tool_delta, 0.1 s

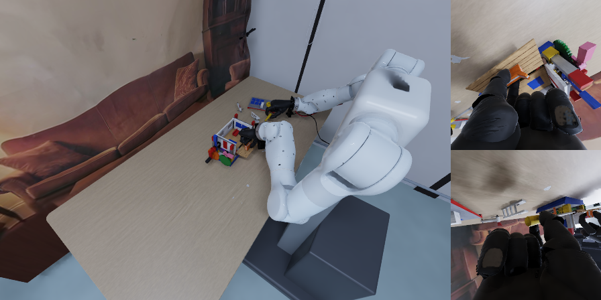R 263 782 969, -60 47 -65, 79 26 -55, 13, tips 13 -136 185, 8 -159 187, -6 -136 119, 4 -135 105, 26 -135 103. L 125 769 720, 23 96 17, -82 9 57, 13, tips 22 140 187, 22 165 184, -2 143 106, 14 142 90, 40 133 86. Camera 843, 0 75 67, 100 0 0

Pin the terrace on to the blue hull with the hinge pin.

R495502510501499500487t500500500i500500500 L500500500500500500487t500500500i500500500l500500500
